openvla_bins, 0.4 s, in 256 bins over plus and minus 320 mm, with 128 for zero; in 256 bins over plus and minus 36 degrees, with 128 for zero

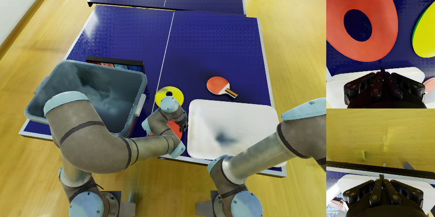R 684 147 998, -32 30 90, -12 93 -35, 0. L 135 96 1034, 37 37 86, 10 -93 35, 0. Camera 979, -1 -50 -87

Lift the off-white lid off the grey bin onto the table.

128 129 129 128 128 128 0 128 129 129 128 128 128 0
